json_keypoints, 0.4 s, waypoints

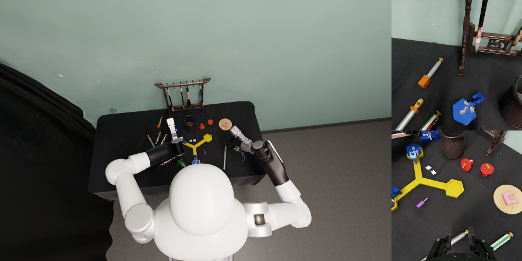R 451 -213 144, 50 53 -69, 72 -69 -1, 27. L 565 150 70, 68 19 -71, 26 -97 0, 64. Camera 0 -2 1267, 44 0 -90, -5 -100 -2
{"right": {"points": [390.8, -276.8, 226.5, 433.6, -197.0, 144.3, 467.6, -229.6, 143.8]}, "left": {"points": [482.9, 127.9, 154.6, 575.5, 109.7, 69.5, 553.7, 190.6, 69.7]}}

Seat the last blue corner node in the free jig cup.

{"right": {"points": [385.8, -297.1, 236.0, 429.5, -220.6, 151.2, 462.4, -253.6, 151.3]}, "left": {"points": [492.9, 112.9, 142.9, 586.6, 100.5, 57.8, 559.4, 179.9, 57.8]}}
